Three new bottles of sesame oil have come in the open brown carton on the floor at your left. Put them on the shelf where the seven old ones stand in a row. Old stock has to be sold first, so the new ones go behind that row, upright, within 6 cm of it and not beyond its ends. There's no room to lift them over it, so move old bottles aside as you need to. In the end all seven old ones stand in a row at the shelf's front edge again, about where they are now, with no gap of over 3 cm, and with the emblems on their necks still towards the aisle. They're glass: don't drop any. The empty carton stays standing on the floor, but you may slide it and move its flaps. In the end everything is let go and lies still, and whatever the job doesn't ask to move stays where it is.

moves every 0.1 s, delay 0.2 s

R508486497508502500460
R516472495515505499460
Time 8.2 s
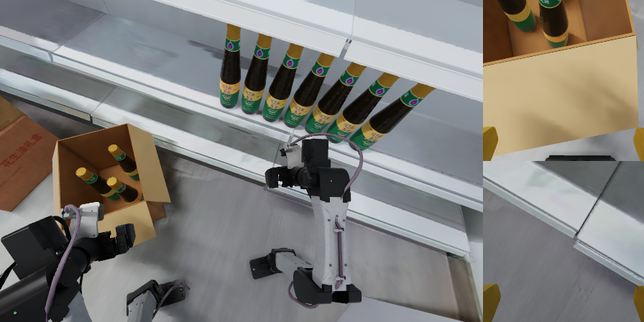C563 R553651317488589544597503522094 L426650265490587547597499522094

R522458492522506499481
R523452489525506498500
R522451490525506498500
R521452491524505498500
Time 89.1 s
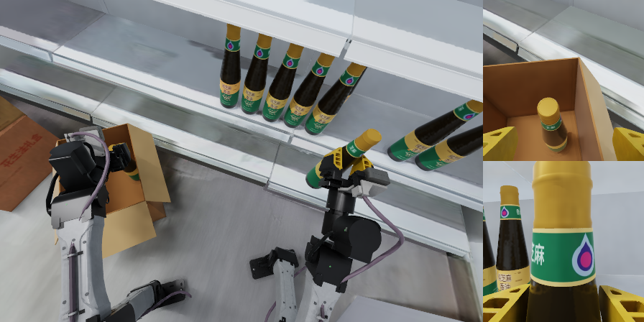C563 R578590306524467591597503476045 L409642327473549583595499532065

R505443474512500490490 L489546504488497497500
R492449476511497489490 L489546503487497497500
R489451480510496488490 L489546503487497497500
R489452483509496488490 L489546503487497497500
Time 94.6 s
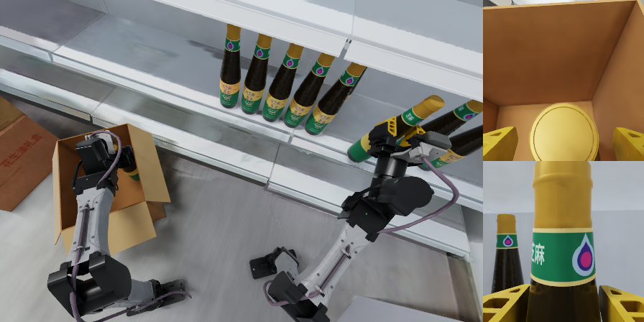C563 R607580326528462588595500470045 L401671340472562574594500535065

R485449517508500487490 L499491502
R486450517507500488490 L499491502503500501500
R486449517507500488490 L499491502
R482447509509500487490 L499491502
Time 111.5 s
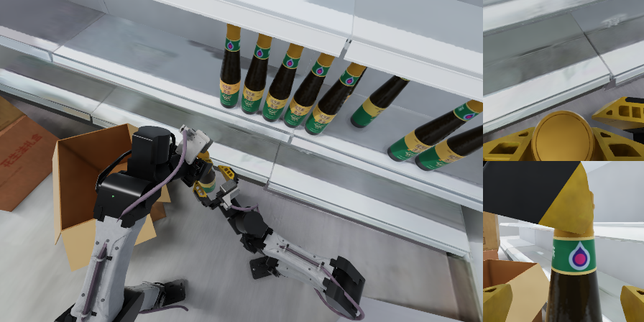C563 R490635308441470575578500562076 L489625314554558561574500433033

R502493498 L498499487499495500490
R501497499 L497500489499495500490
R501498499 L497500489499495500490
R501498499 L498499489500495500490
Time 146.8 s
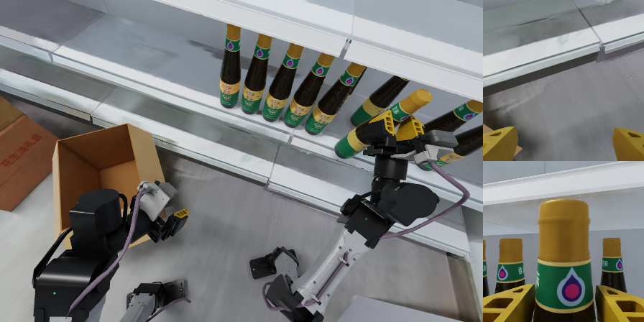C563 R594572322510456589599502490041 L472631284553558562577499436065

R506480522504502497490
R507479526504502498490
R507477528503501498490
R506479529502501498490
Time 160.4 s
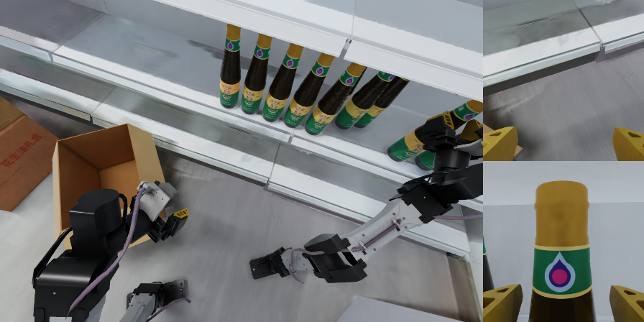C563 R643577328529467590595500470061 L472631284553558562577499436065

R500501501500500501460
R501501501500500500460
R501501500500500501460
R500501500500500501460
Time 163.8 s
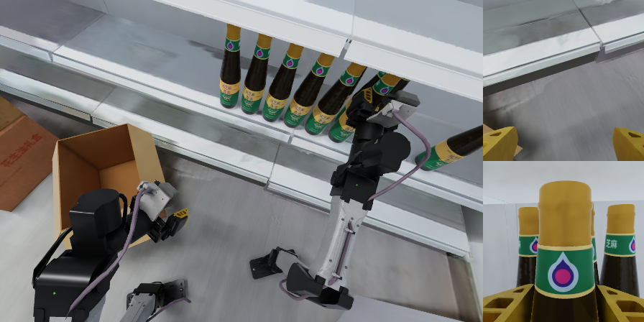C563 R595577343529469590595501470041 L472631284553558562577499436065

R498501494
R498501494
R498501494
R498501494
R498501495
R498501494
R498501496
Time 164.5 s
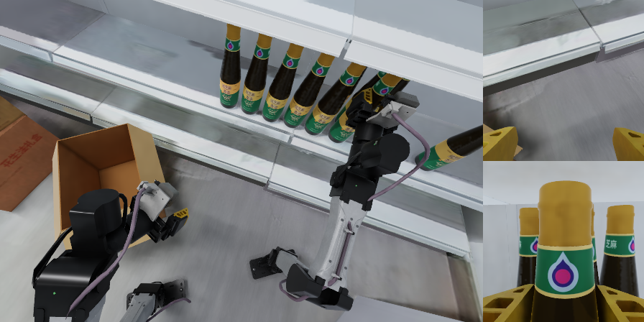C563 R594577343529468590595500470041 L472631284553558562577499436065

R499501497
R499501497
R499501497
R499501497
R499501497
R499501497
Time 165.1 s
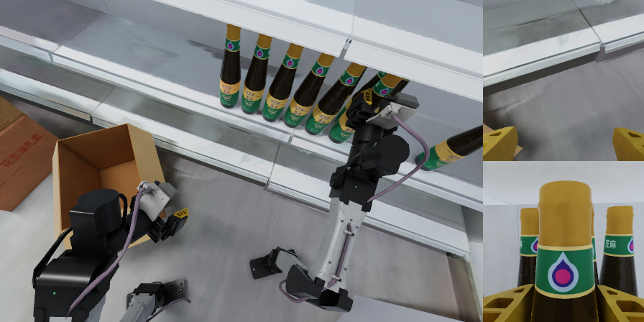C563 R594577342529468590595500469041 L472631284553558562577499436065

hold
hold
hold
hold
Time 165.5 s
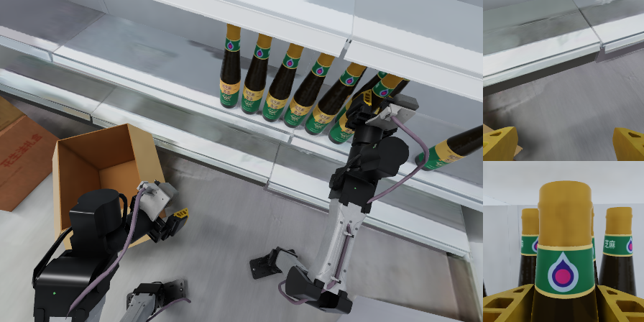C563 R594577341529467590595500469041 L472631284553558562577499436065

R500501501500500500515
R500501501500500500515
R500501501500500500513
hold
R495499486
R491499471
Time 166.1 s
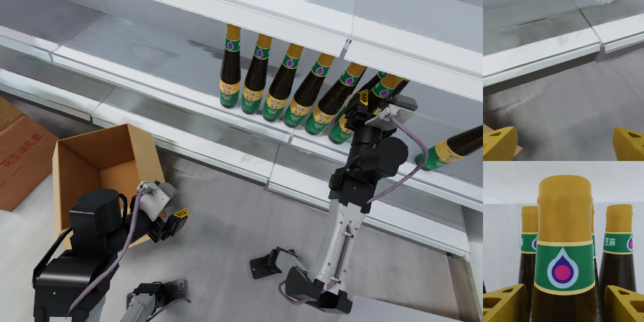C563 R594578342529468590595500469054 L472631284553558562577499436065

R491496472
R496494467
R506500467
R509506473497499502500
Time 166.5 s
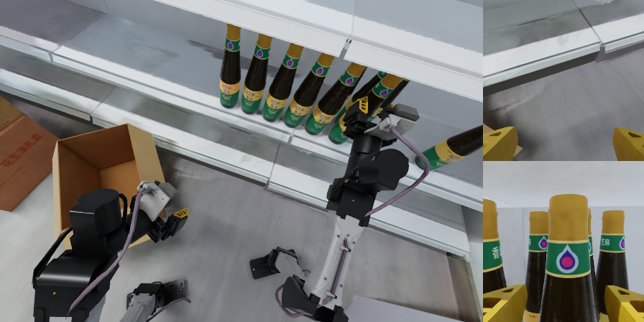C563 R591576332529465589595499469054 L472631284553558562577499436065

R517504481498497501500
R527503488499496501500
R536506493498495502500
R523507501498493502500
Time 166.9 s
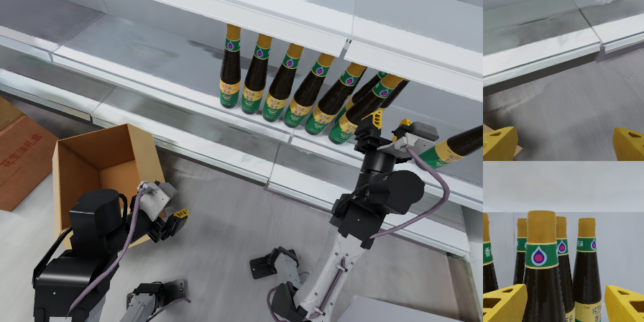C563 R599576321533465588593499464054 L472631284553558562577499436065

R522507503497492502500
R527504499498493501500
R537503495498495501500
R524501499499494502500
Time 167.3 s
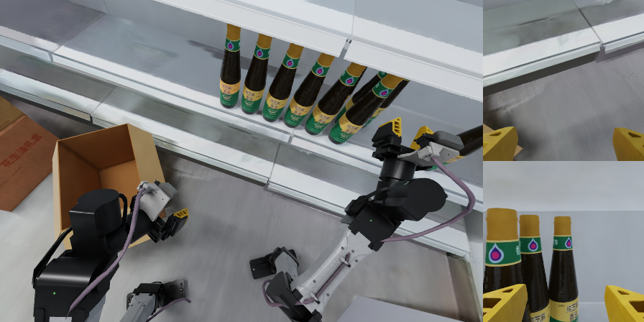C563 R609577318533466588594499465054 L472631284553558562577499436065

R522498497499493501500
R525492493500494500500
R534492490500496500500
R524496495500495501500
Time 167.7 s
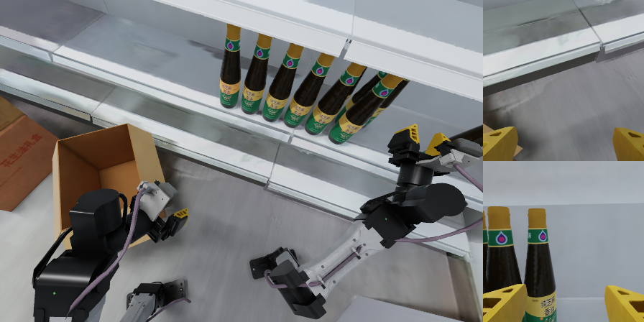C563 R620578316532467589594500466054 L472631284553558562577499436065

R525497495499495501500
R528494492500496500500
R537494489500497500500
R527498494499497501500
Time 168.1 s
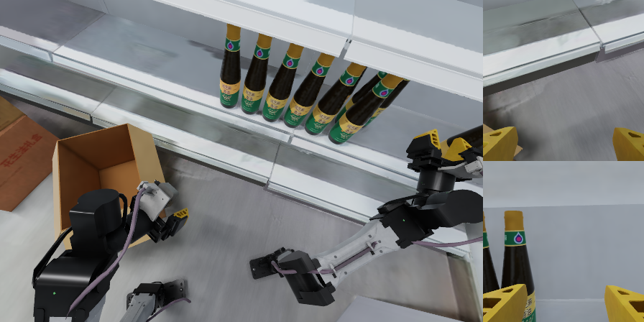C563 R631578313531467589594500467054 L472631284553558562577499436065

R528499495499496502500
R530495492500496500500
R536494489
R529500493499498502500
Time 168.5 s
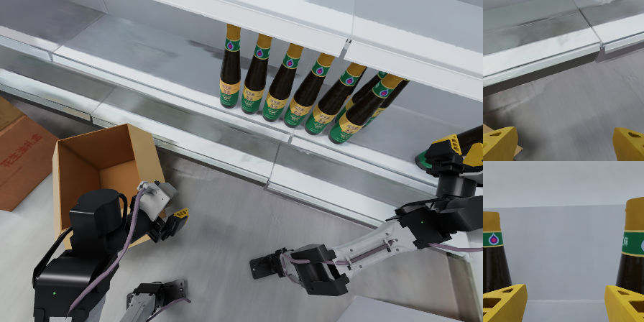C563 R641577311530466589595500468054 L472631284553558562577499436065

R525501495499498502500
R520496494
R520495492
R520498494
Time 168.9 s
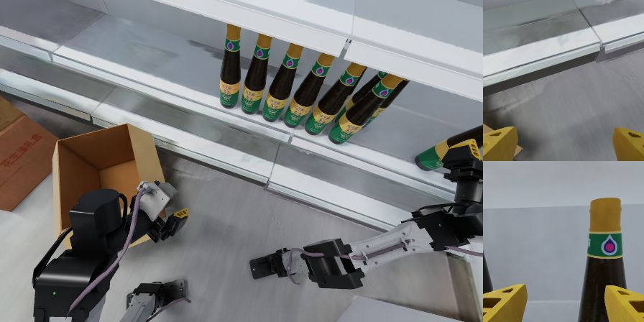C563 R650578308530467589595501468054 L472631284553558562577499436065

R518499495
R515498496
R513498495
R512498496
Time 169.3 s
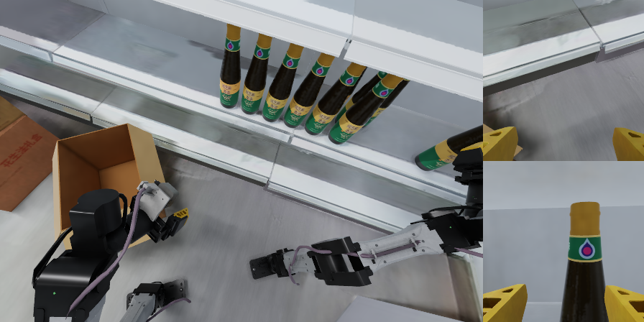C563 R655578307530467590595501469054 L472631284553558562577499436065

R512498496
R513499496
R511499496
R508499497
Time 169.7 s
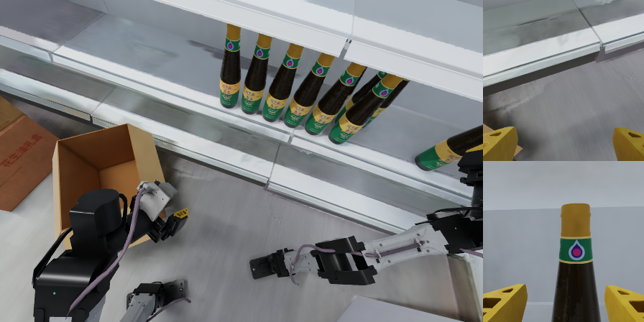C563 R658577307529467590595501469054 L472631284553558562577499436065

R506498497
R505498497
R506499497
R506499497
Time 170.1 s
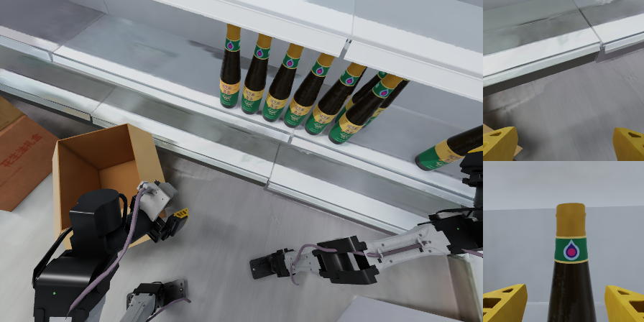C563 R658577306529467590595501469054 L472631284553558562577499436065

R506499497
R506499498
R506499498
R506499498
R506499498
R506499498
R506501498
R504501499
hold
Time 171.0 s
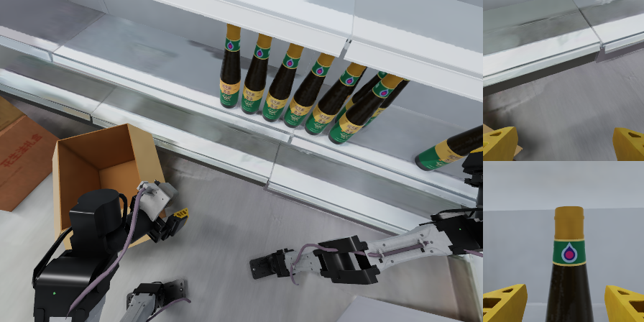C563 R659577306529467590595501469054 L472631284553558562577499436065

hold
hold
hold
hold
hold
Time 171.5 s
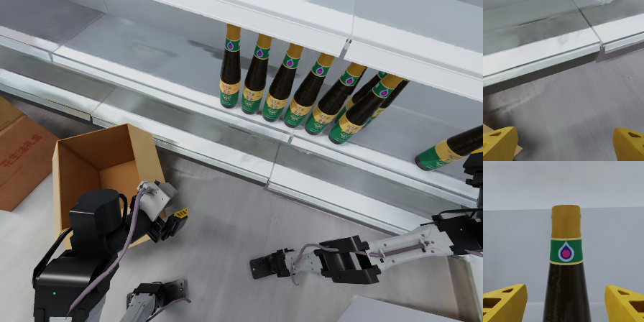C563 R660577306529467590595501469054 L472631284553558562577499436065

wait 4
R504501513500500500507
R507501523500500500507
R509502529
R507502526
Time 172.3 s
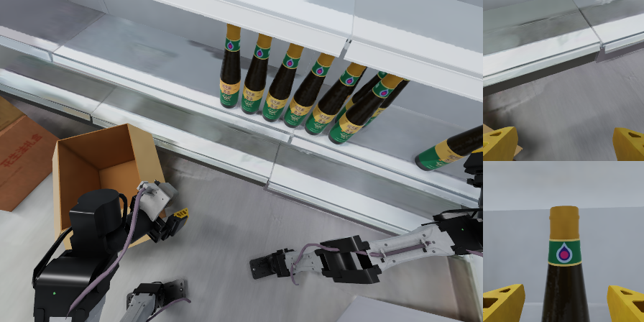C563 R661577307529468590595502470060 L472631284553558562577499436065

R506499521
R504497517501502498500
R503497517
R503499515
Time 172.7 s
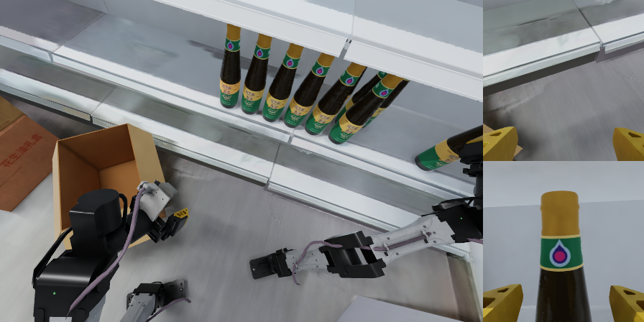C563 R663578315528468590596502471060 L472631284553558562577499436065

R504500514
R503500513
R503500514
R502499514
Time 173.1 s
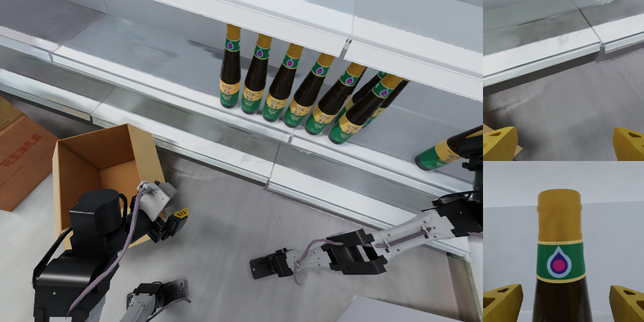C563 R664578318528468590596502471060 L472631284553558562577499436065

R502500512
R501500509
R500500506
R499500506
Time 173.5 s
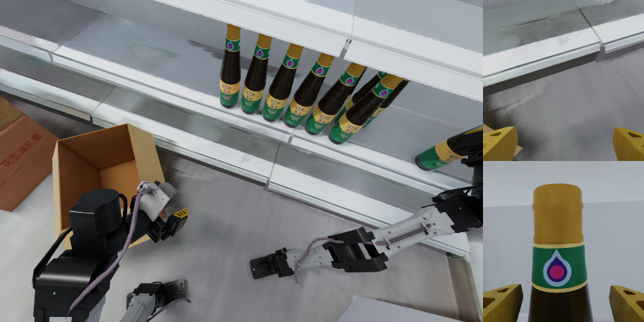C563 R665577320529468590596502470060 L472631284553558562577499436065

R499500506
R499500506
R499500506
R499500506
R499501506
R499500504
R500501503
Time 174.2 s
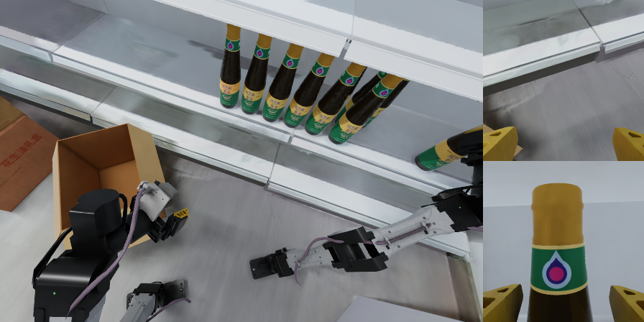C563 R665577321529467590595502470060 L472631284553558562577499436065

R500501503
R500501503
R500501503
R500501503
R500501503
R500501503
R500501502
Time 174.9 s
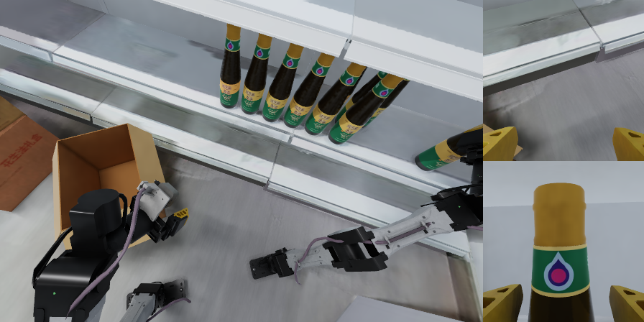C563 R665577321529467590595501470061 L472631284553558562577499436065

hold
hold
hold
R501501500500500500460
R501501500500500500460
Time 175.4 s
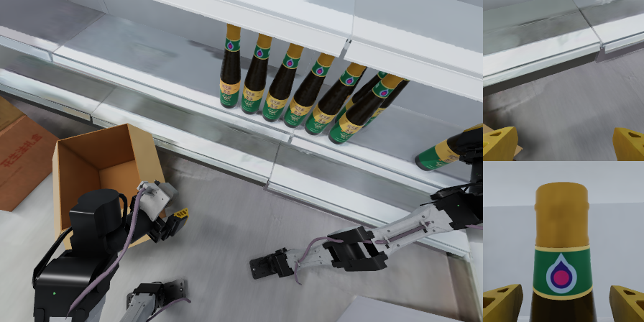C563 R665577322529467590595501469061 L472631284553558562577499436065

R501501500500500500460
R501501500500500500460
R501501500500500500460
hold
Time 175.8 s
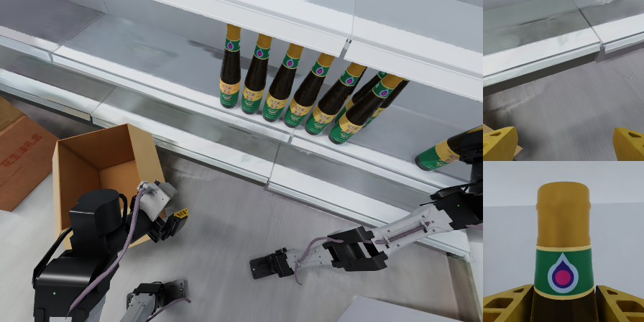C563 R665577322529467590595501469041 L472631284553558562577499436065

hold
R493488497501501498490
R485474495502501496490
R471470493503501495490
R456466490504501493490
R444463488504501492490
R433463491504500493490
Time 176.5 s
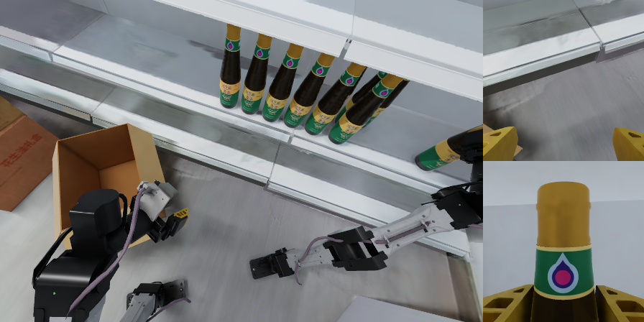C563 R664577322531468590595502468041 L472631284553558562577499436065

R428463492505500492490
R426463492506501491490
R441463488506503491490
R444463488506504491490
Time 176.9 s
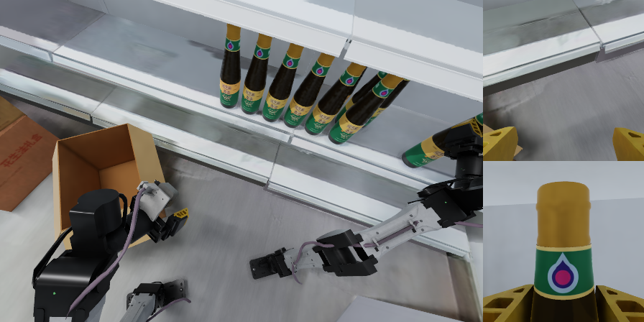C563 R650577325528470591596503472041 L472631284553558562577499436065

R443465488507505491490
R437467491507505492490
R445464487507504491490
R445463486508504491490
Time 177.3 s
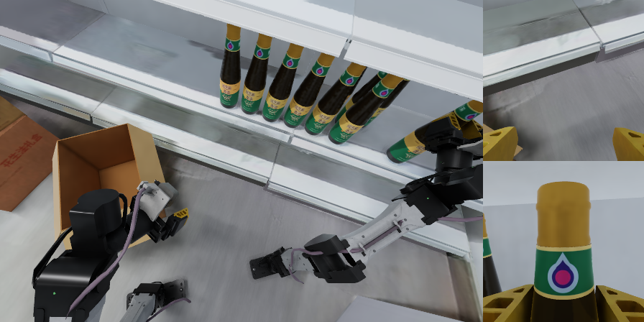C563 R638577329528471591596503472041 L472631284553558562577499436065

R446467487508505492490
R443471489507505493490
R453469484508504492490
R460471482508505492490
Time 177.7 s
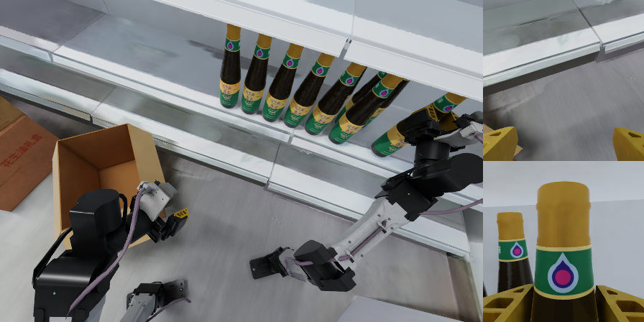C563 R625577334527471592596503473041 L472631284553558562577499436065

R466477484507505493490
R467481487507504494490
R471478484507503494490
R480483484506502496490
